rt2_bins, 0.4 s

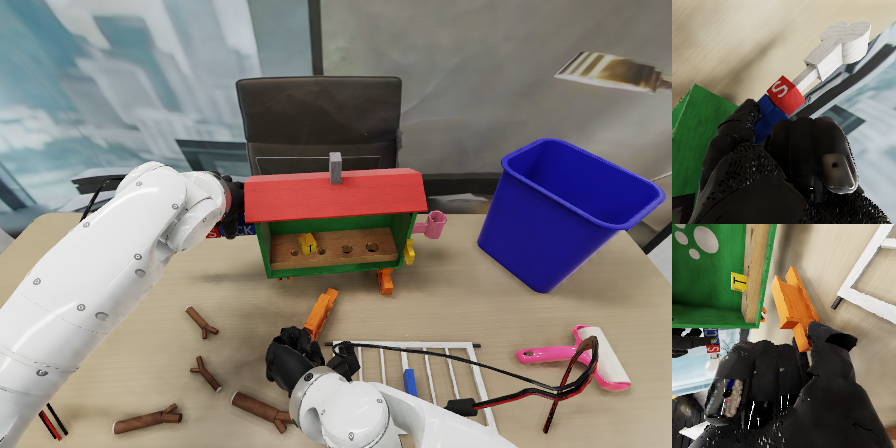R 404 54 42, 63 -27 -73, -42 -91 -2, 15, tips -17 -139 201, -14 -158 194, -21 -125 110, -6 -125 109, 8 -117 98. L 590 203 160, 0 3 -100, 99 13 1, 26, tips -15 124 206, -4 159 198, -19 123 108, -9 124 94, 8 116 92. Camera 166 -8 612, 69 1 -72, 1 -100 0

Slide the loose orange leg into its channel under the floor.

0 134 148 123 128 126 173 255 128 128 128 128 128 128 128 128 128 128 128 128 128 128 128 128 128 128 128 128 128 255 128 128 128 128 128 128 128 128 128 128 128 128 128 128 128
